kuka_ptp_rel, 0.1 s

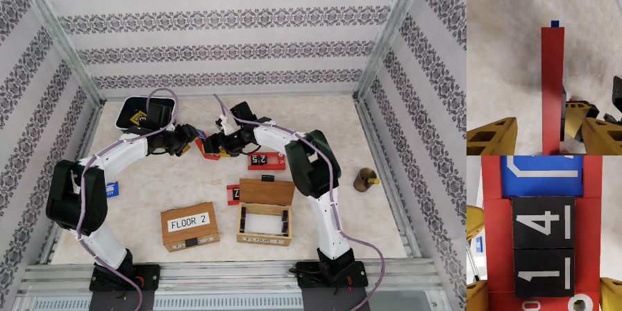R joints 30 126 93 -24 -45 23, 393 52 84, 0 80 -60, 36 -56 -75, 70. L joints -18 99 69 -21 19 -55, 413 119 126, 48 -48 -74, 34 -67 66, 44. Camera -167 -41 893, 56 2 -83, -1 -100 -3

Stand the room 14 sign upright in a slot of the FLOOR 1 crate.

R: GRIP(59.0)
L: PTP_REL {A1 -0.06, A2 0.35, A3 0.11, A4 0.12, A5 0.02, A6 0.00}
L: GRIP(44.2)
